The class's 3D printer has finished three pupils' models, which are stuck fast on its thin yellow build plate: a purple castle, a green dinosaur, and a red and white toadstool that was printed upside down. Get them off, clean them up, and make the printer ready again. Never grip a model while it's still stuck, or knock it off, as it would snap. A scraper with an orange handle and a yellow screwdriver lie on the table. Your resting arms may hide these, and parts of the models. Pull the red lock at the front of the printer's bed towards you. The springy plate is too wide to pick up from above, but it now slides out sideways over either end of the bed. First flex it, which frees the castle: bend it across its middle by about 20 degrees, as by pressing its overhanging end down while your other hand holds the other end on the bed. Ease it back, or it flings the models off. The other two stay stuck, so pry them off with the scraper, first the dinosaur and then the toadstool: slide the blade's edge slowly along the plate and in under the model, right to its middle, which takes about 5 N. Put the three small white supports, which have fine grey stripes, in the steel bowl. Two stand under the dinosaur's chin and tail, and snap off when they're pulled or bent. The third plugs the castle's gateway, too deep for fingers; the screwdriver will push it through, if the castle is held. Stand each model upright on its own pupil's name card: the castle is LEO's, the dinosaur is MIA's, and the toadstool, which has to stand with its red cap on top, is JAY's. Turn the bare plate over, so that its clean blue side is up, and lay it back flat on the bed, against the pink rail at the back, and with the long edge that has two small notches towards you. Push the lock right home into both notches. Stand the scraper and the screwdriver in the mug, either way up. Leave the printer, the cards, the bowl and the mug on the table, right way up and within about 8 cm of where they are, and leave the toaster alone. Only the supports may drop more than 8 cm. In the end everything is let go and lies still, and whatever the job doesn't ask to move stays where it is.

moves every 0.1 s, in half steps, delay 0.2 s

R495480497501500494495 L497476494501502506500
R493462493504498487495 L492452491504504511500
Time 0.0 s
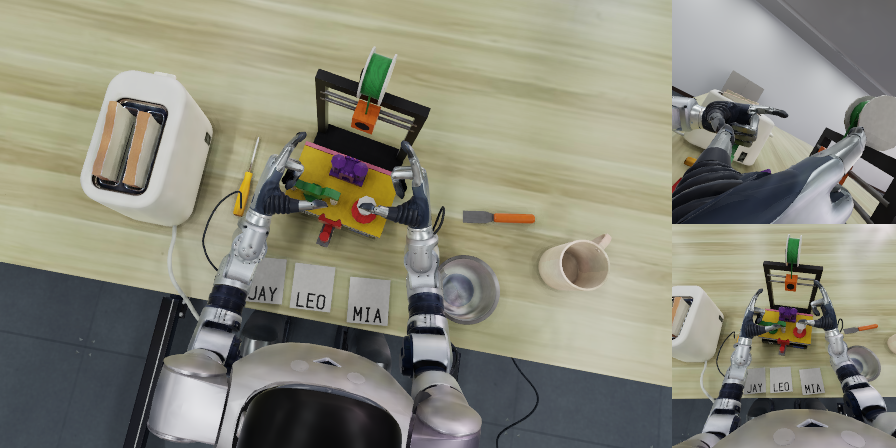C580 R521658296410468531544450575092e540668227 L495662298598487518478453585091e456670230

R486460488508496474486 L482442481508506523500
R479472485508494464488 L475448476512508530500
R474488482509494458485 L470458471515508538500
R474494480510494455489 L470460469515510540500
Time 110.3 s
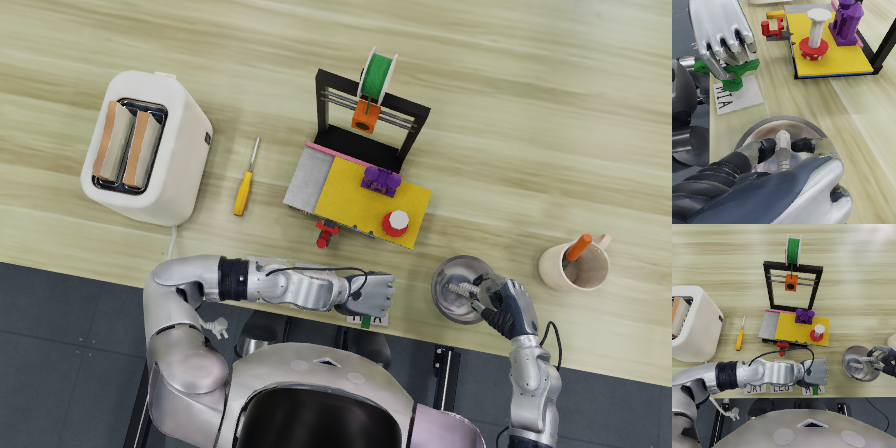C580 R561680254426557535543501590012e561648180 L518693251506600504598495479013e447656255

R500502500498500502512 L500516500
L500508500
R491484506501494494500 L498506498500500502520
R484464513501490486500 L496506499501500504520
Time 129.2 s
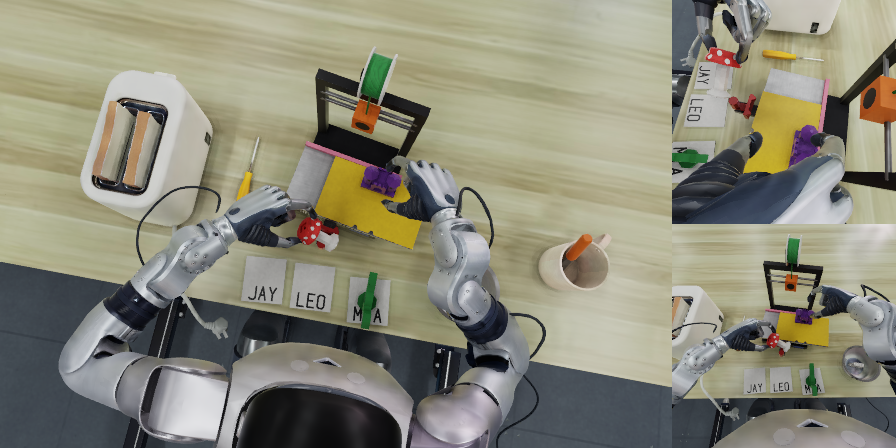C580 R524658292438578512513495599043e562653234 L489665275574559468553478582036e423646231

R522514522490514457500 L466522478526520534490
R520514523492512457500 L466520478526520534490
R521512525492512455500 L467518477528522532490
R518510523494512456500 L467518477528522532490
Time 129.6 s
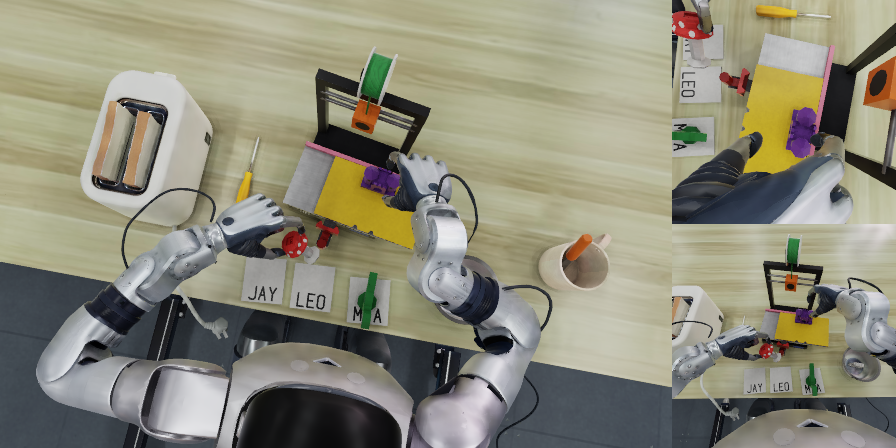C580 R525661294461592507515499599043e561645243 L484669271556577469568479570036e420641229

R521508525494512456500 L467518477528522533490
R521508525494512456500 L467518477526522534490
R518502521499512472500 L468518479526522534490
R517496515504510487500 L468520479528522532490
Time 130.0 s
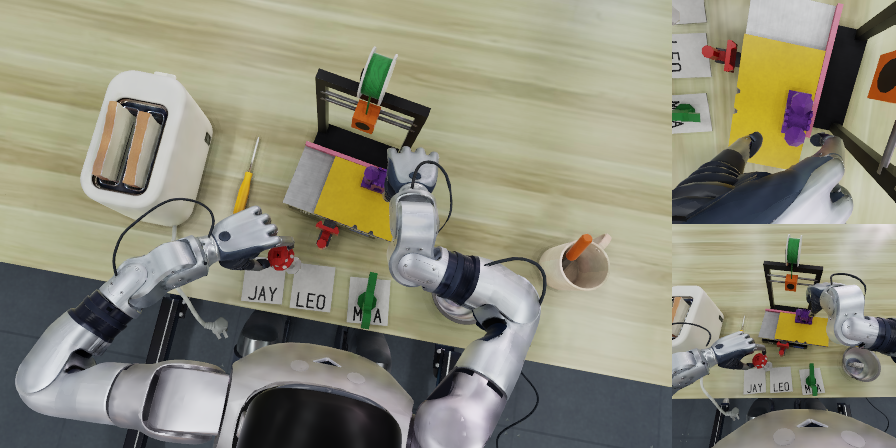C580 R526664297487599500516502599043e558638249 L478673266535591476581483557036e419636227

R515488514508508497500 L477512488518514521490
R509484515508506501500 L480510489518512519490
R509482515508506501500 L480508489516512520490
R509482515508506501500 L477512488516514521490
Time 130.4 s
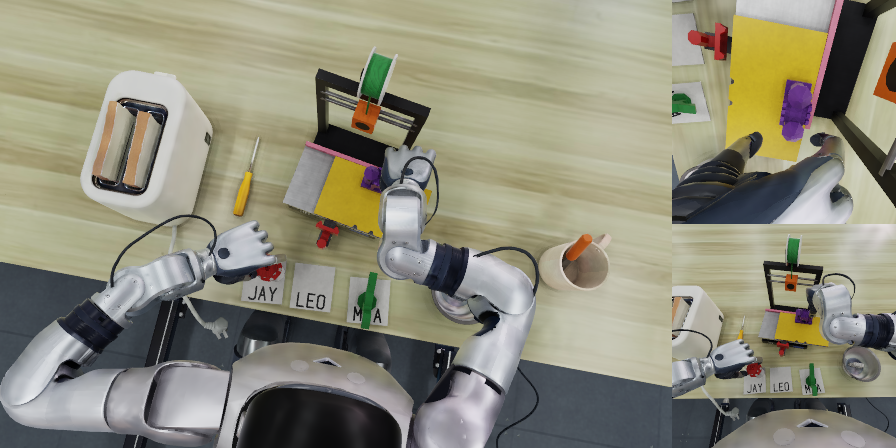C580 R527666297493600498518503598043e556637251 L474676263520597485588489546036e418633225

R509482515508506501500 L485506495513508514490
R507482515510506500500 L487506496510506512490
R507480515510506500500 L489506494508506513490
R507480515510506500500 L486506492508506513490
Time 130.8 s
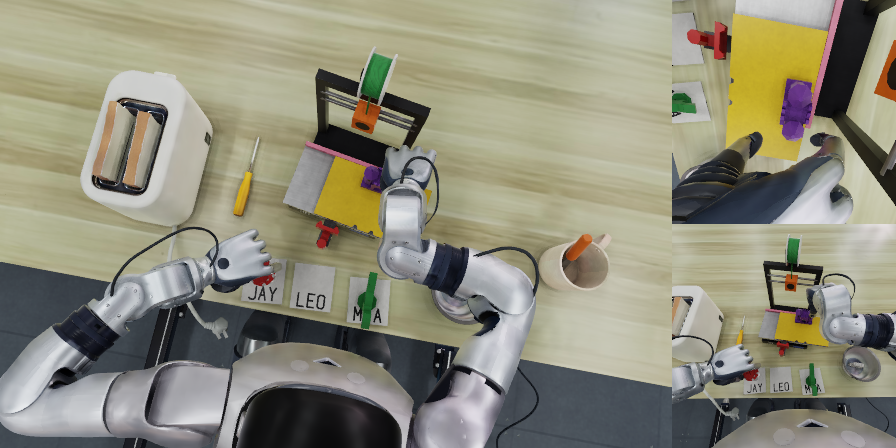C580 R527666297494600497518504598043e556636251 L471677261509599492592495539036e417631223

R507480515510504500500 L484508491508506513490
R507480515509504503500 L484508493511508514490
R507480515509504503500 L489506496508506511490
R507480515509506503500 L493502497503502506490
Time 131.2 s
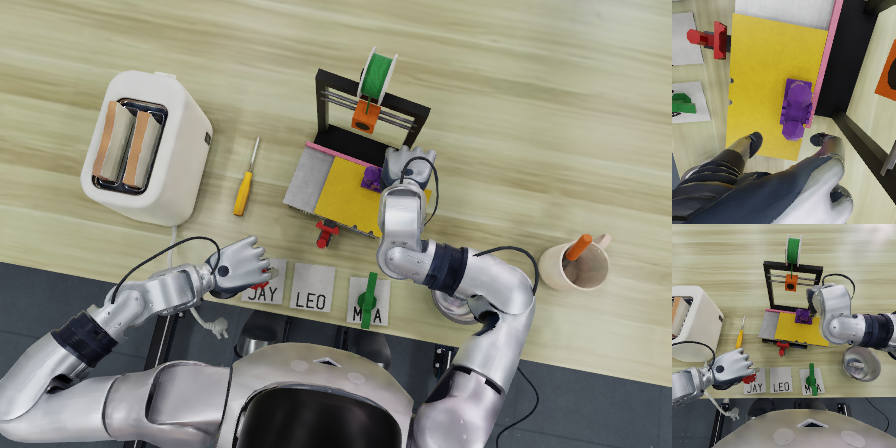C580 R527666297494600497518504598043e555636251 L469679259501600497594500534036e417630222

R509482515509506503500 L496502499
R509482515509506503500
R507482515509506503500
R506484513509506503500 L498502498
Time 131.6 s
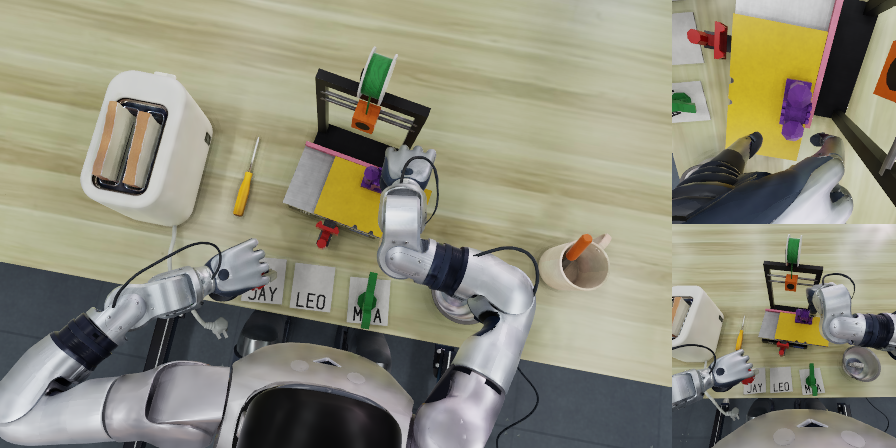C580 R527666297494600498518504598043e556636251 L469679259499600499595501533036e417630221

R507484515508506501500
R507482515508506501500
R508484513508506501500
R508482513509506503500
R507482515511506502500
R507482515511506502500
R507482515511506502500
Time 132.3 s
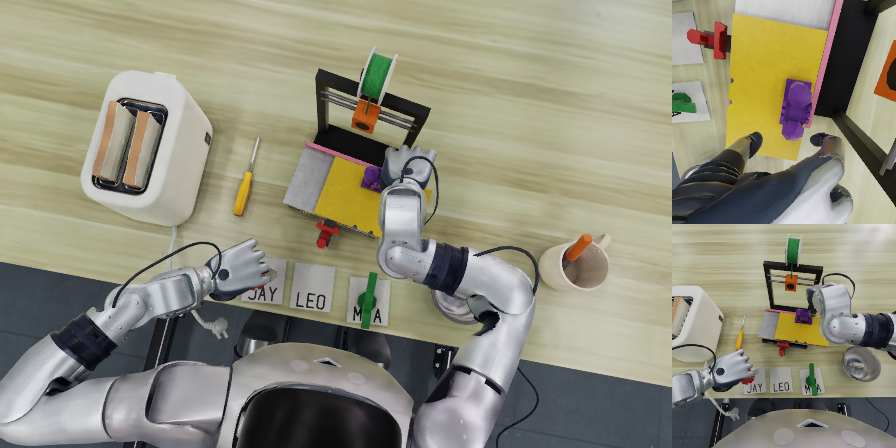C580 R527666297494600497518504598043e555636251 L469679259499600499594501533036e417630221

R507482515508504501500
R506482513508504501500
R506482513508504501500
R508482513509506503500
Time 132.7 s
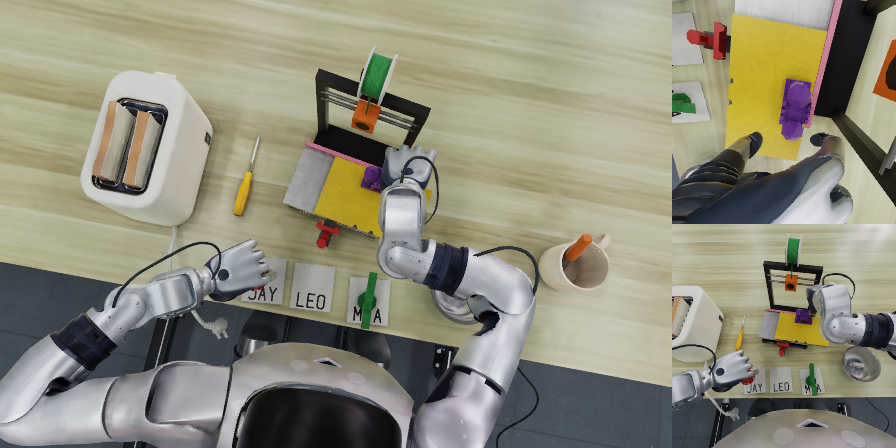C580 R527666297494600498518504598043e555636251 L469679259499600499594501533036e417630221

R509482515509506503500
R507482515509506503500
R507482515509506503500
R507482515509506503500
R506482513509506503500
R506482513509506503500
R506486511508504501500
R506486511508504501500
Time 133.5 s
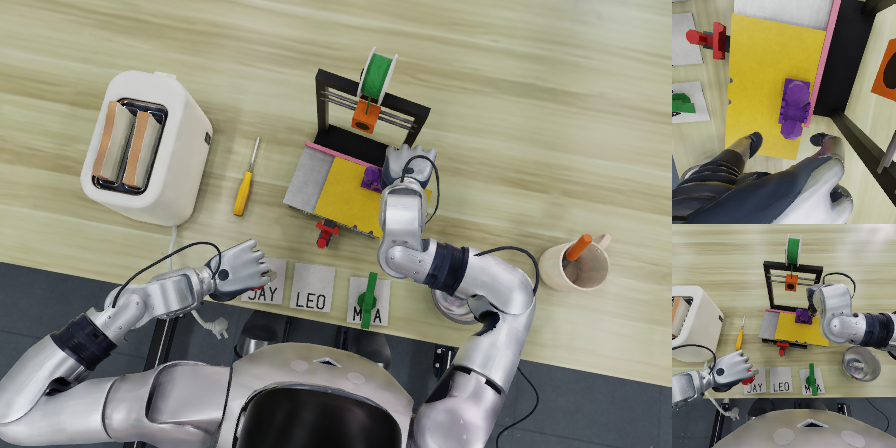C580 R527666297493600498519503598043e556636251 L469679259499600498594501533036e417630221

R506486511508504501500
R506486511508504501500
R504486511508504501500
R504486511506504501500
R506486509506504501500
R506486509506502501500
R504486509506502501500
